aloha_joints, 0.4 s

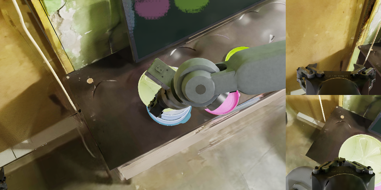R joints 28 34 -80 128 132 -38 53, 384 -126 239, 30 18 -94, 50 -86 0, 2. L joints 116 -43 -60 -125 -50 33 5, 419 346 228, 78 -21 -58, -26 -97 0, 102. Camera 108 32 1093, 34 -17 -92, -44 -90 0
[2.021, -0.748, -1.044, -2.190, -0.877, 0.579, 0.080, 1.00, 0.482, 0.597, -1.393, 2.236, 2.304, -0.658, 0.926, 0.02]

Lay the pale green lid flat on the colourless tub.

[2.021, -0.748, -1.044, -2.190, -0.877, 0.579, 0.080, 1.00, 0.522, 0.536, -1.472, 2.229, 2.219, -0.677, 0.832, 0.00]
